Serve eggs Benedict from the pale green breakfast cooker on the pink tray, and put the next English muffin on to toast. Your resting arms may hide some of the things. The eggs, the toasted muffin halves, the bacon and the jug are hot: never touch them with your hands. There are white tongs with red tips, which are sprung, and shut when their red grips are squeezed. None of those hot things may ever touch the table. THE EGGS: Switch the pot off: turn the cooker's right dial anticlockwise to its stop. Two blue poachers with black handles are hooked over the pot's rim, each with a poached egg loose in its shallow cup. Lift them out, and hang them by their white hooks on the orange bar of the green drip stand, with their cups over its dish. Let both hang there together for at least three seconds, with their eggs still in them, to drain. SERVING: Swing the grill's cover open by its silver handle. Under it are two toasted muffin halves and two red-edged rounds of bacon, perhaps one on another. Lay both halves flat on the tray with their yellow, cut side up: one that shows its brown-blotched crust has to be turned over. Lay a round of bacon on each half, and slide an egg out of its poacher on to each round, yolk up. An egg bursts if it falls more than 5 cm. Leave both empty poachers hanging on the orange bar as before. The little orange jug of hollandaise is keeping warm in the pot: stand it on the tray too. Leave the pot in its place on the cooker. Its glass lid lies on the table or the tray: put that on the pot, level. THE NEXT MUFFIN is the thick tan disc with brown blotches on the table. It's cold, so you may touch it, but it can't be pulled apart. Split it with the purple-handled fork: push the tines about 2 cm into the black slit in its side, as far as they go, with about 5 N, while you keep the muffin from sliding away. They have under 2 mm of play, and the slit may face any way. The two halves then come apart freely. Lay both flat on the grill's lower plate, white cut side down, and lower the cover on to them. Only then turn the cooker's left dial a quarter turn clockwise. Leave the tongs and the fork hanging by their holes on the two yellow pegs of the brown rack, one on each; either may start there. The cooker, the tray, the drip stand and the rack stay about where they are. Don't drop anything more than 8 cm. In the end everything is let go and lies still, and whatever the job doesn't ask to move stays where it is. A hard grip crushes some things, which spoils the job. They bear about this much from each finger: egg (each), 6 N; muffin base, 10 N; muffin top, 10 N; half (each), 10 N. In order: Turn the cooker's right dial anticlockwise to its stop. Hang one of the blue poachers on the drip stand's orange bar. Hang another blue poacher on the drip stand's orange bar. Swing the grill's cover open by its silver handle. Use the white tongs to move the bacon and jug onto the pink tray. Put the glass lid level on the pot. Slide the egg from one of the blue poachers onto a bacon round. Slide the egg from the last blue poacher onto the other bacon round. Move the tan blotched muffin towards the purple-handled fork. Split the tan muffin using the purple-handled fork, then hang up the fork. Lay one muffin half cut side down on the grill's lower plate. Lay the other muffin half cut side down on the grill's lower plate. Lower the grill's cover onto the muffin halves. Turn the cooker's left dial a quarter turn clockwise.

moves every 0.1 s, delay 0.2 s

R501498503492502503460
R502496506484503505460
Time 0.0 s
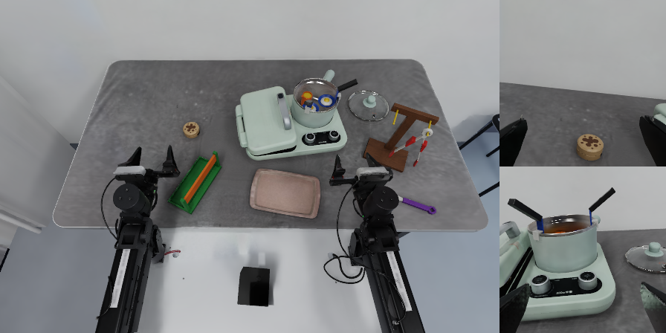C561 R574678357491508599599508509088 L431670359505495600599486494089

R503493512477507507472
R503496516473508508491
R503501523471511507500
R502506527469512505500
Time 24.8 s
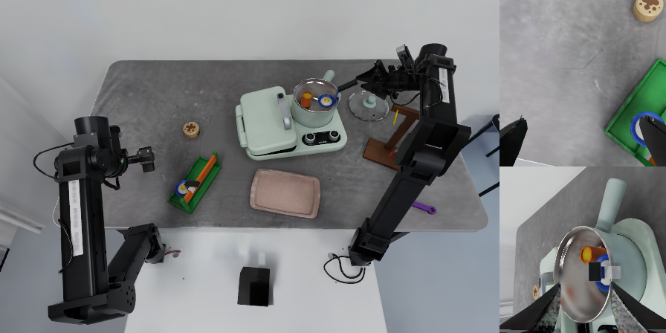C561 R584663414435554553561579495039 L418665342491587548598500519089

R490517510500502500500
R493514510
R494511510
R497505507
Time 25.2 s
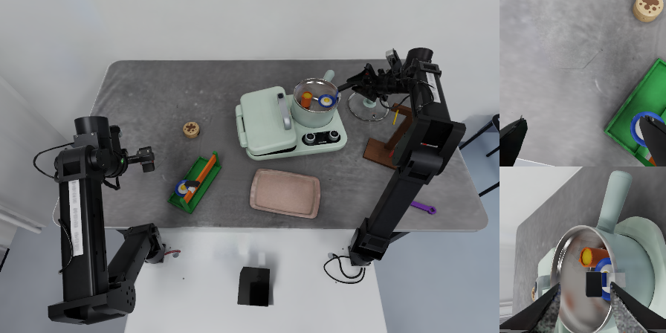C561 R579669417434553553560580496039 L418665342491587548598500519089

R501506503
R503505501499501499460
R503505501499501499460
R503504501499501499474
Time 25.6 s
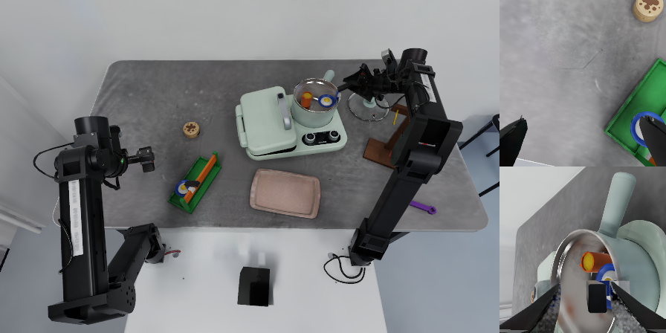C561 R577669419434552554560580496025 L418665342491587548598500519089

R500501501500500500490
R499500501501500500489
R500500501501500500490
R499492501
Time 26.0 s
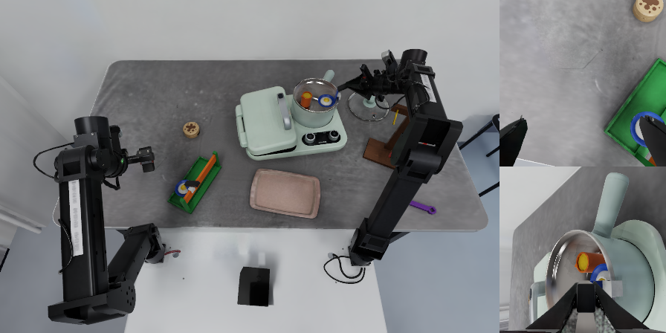C561 R578671419435554554561579495011 L418665342491587548598500519089

R498484500
R497474500
R496469499
R497469497
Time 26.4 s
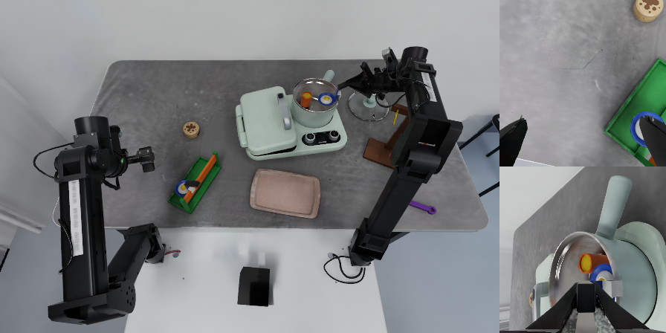C561 R578666420435553555562579496011 L418665342491587548598500519089

R498470497
R483480491498502501490
R468491485497503501490
R454493480499505501490
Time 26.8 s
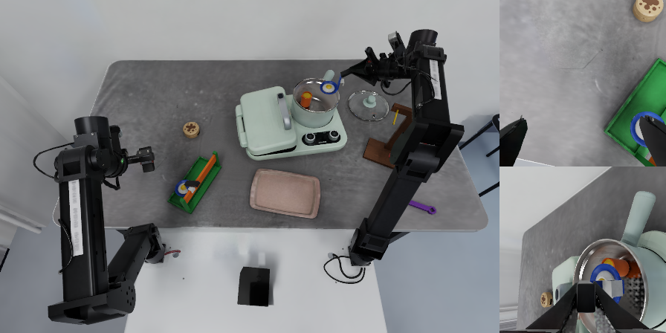C561 R576655419436553555561579496011 L418665342491587548598500519089

R449490479501507501490
R447490477502510501490
R447491476501511501490
R447495475501512501490
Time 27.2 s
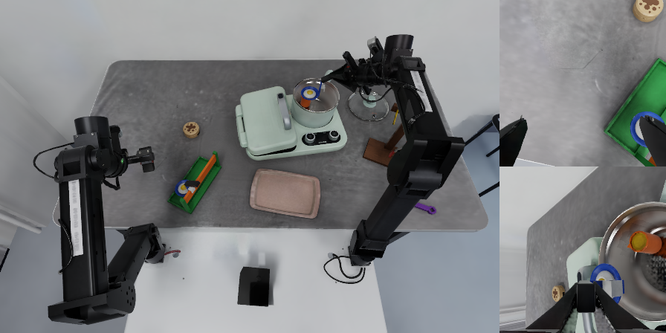C561 R557654410437554556560579492011 L418665342491587548598500519089

R449497474501513501490
R449501474501513502490
R450502474502514502490
R451505474502513502490
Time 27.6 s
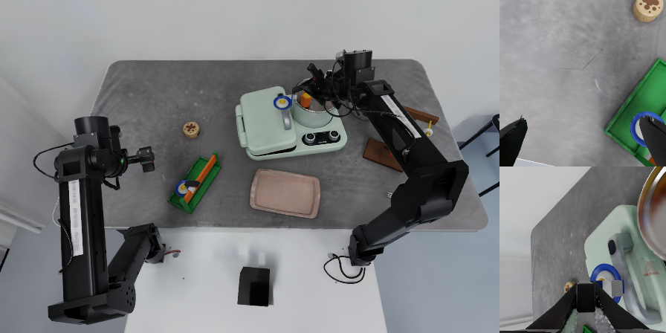C561 R531654397443553563559579485011 L418665342491587548598500519089

R452506474502513502490
R453507474502513502490
R453508473502513502490
R454510472502512502490
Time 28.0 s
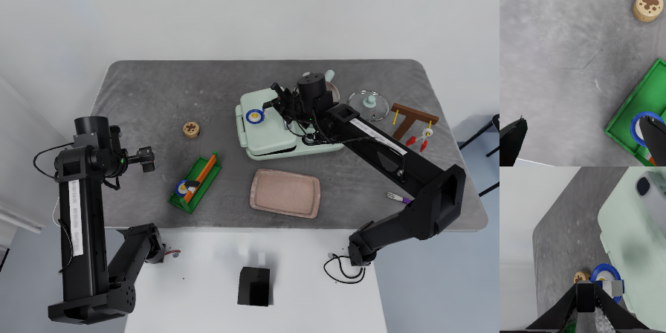C561 R509658385450553569557580480011 L418665342491587548598500519089

R455510470501511502490
R455509470501510502490
R454508470502510502490
R455508473502509502490
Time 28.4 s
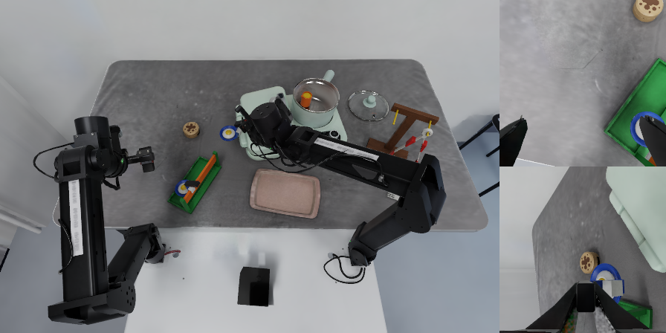C561 R489664371455553572555580476011 L418665342491587548598500519089

R456509475502508502490
R465508481502508502490
R472508485502507501490
R488503496502506500490
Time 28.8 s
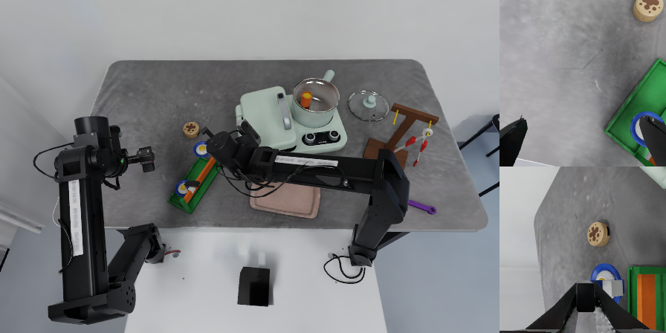C561 R469668360458551574553581474011 L418665342491587548598500519089

R500499502502505500490
R507496506502505500490
R506496506502504500490
R505496505502503500490
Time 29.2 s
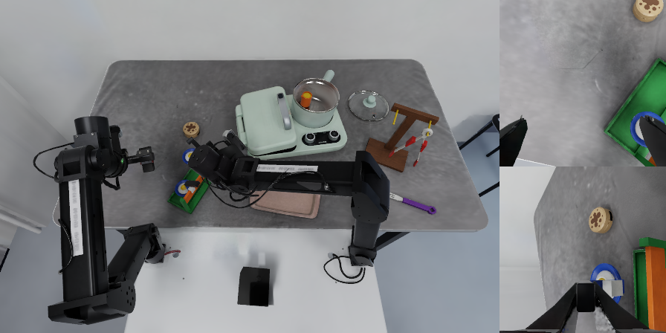C561 R465670358459551576552581473011 L418665342491587548598500519089

R505496505502503500490
R504497504
R503498503
R501499501
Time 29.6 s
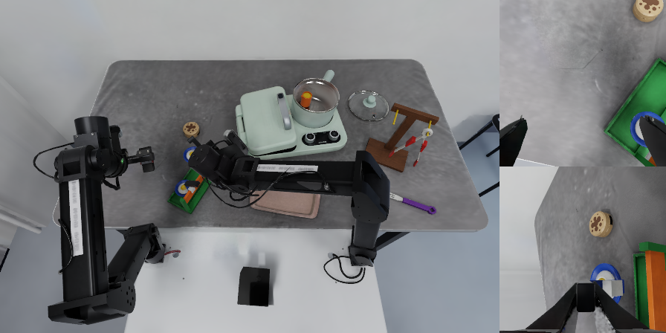C561 R465670358460550577551582473011 L418665342491587548598500519089

hold
hold
hold
R502509498499501500490
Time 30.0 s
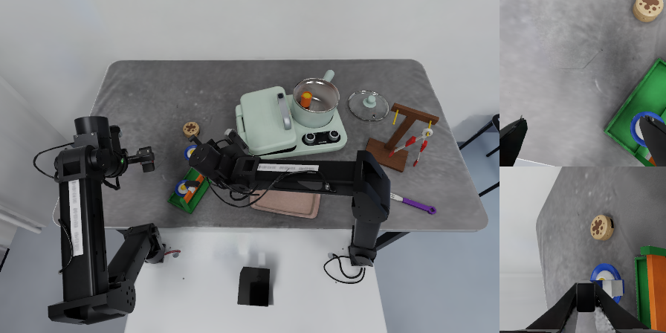C561 R466669359461550578551582473011 L418665342491587548598500519089

R503517496
R504522495
R503520496
R502517498
R502514499
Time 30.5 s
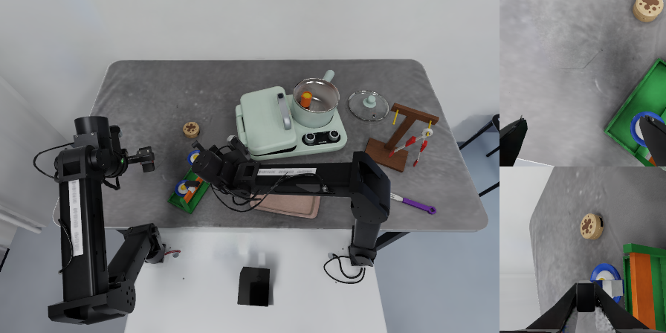C561 R467675358462551577551581472011 L418665342491587548598500519089

R501512499
R500512499
R498512500
R498513500
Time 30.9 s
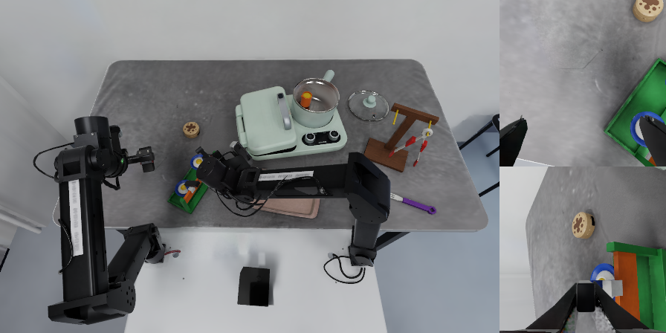C561 R468680357462550578551582472011 L418665342491587548598500519089

R499509500
R499504500
R499504500500500500530
R499503500500500500530
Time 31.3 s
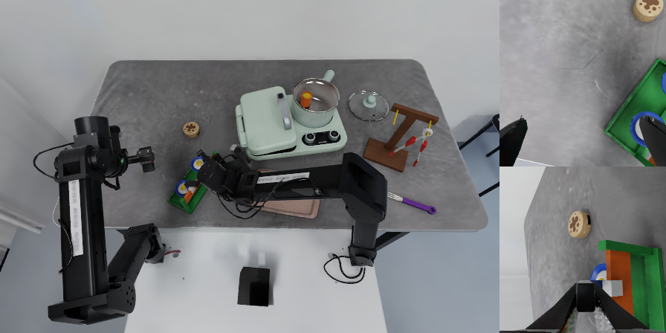C561 R468683357462550578550582472011 L418665342491587548598500519089

R500504500499500500523
R501505499499500499505
R500505499
R500504499
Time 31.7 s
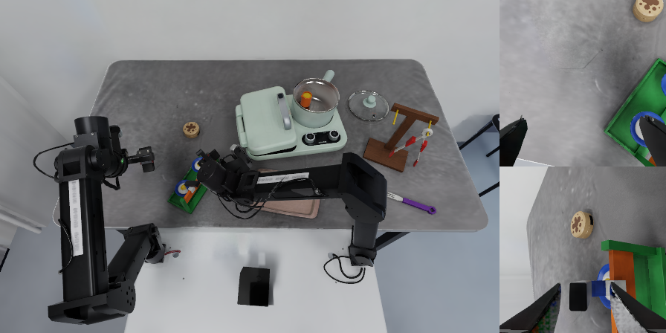C561 R468683357462549578549583472039 L418665342491587548598500519089

R500502499
hold
hold
hold
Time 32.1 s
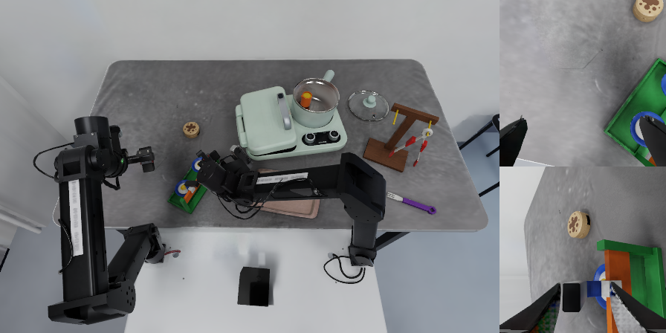C561 R468684357462550578550582472039 L418665342491587548598500519089

hold
R503494494
R506489488
R508484485
R509484486
R521484490497502499500
R532484493494503499500
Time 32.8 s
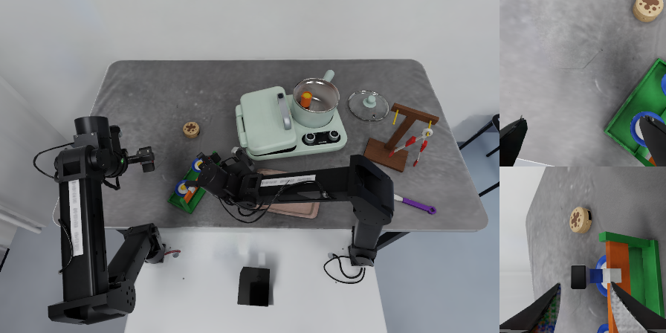C561 R469680353461550577550582472039 L418665342491587548598500519089

R545482495492504498500 L513501508501500500460
R552483494492504497500 L526502515503500499460
R559486495492504496500 L537503522505498499471
R561488496492505495500 L541504526505496499491
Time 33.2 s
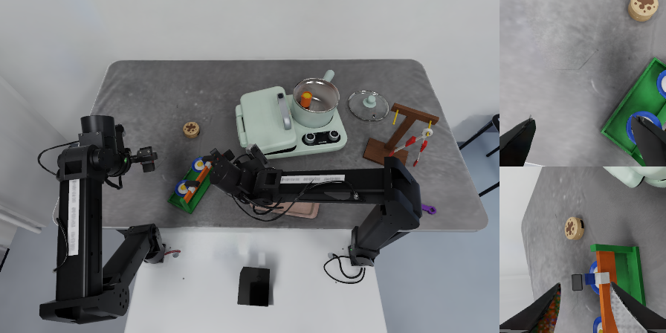C561 R482673349464556575549580465039 L422665343492587549599500517066

R563491498492505494500 L546504530506496498500
R564494499492505494500 L549504532507496498500
R564497501491506495500 L552502533508496498500
R564498502491506496500 L553502534508496498500
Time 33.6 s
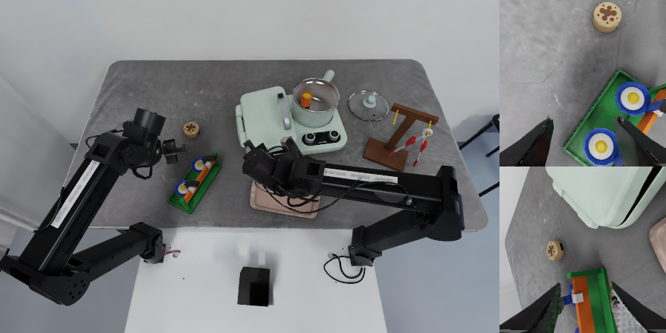C561 R508667348472565570550572453039 L442668354494584553599497515047

R564499501490506497500 L553502534508497498500
R563500501490506497500 L553502534508498498500
R563501499490506497500 L553502534508498498500
R563502497490506497500 L554503534508498498500
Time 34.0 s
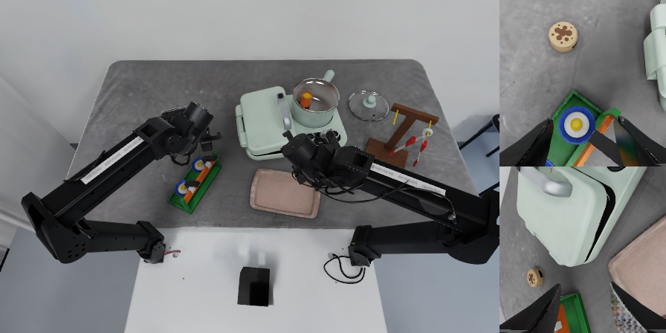C561 R529665349479573565547566441039 L461669364495581558599494515047

R562501494490507497500 L554503533508498498500
R561500492491508497500 L554503533508499498500
R561498488492508496500 L553503533508499499500
R561497486494508495500 L553504533507499499500
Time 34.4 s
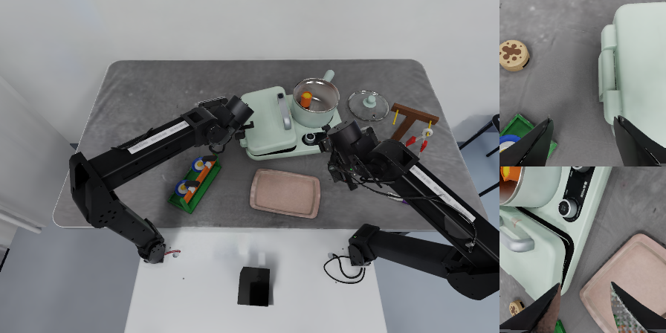C561 R553666348489581557539556427039 L483671376498576565598490515047

R557498484495507493500 L553505533507499499500
R554498484496505491500 L553505532507499500500
R545499486498503491500 L552505531507499500500
R537499489499502491500 L549506529506499500500
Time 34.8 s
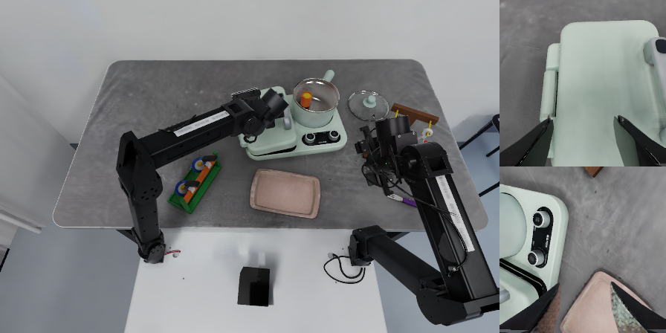C561 R576665343502586550531547417039 L505673388500571571598486513047

R520498494500500494500 L539506524505499501500
R507498498500498497500 L532507520504499501500
R500498499 L516506511
R500498500 L504506503
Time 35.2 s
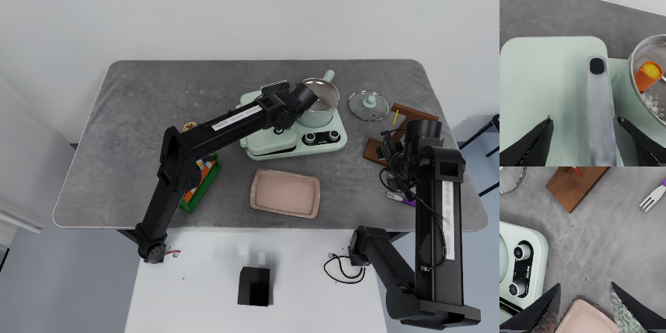C561 R588666339511587547531542415039 L525674399502565576598482512047

R500498500 L497503500
R500498500 L498503501
R500498500 L498503501
L498503500
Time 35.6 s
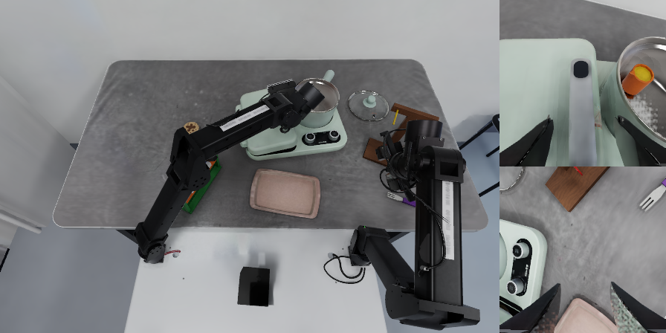C561 R588665339511587548532542415039 L527675400502564576598483512047

L499503500
L500503500
L500502500
hold
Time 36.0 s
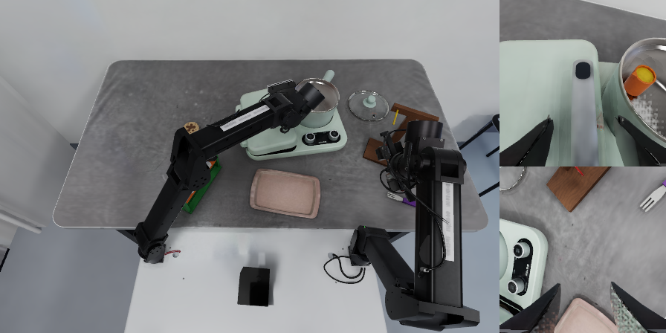C561 R588665339511587548532543415039 L526675400501564577598484512047

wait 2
L500507506
L501513512
L501517515
L501518513
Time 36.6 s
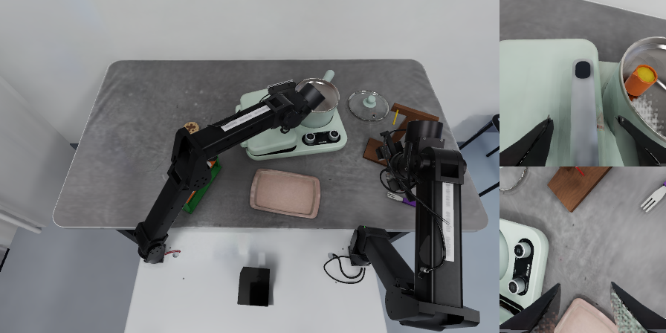C561 R588665339511587548532543416039 L526676401501564577598484513047

L503513510
L504512508
L503508505
L502504502
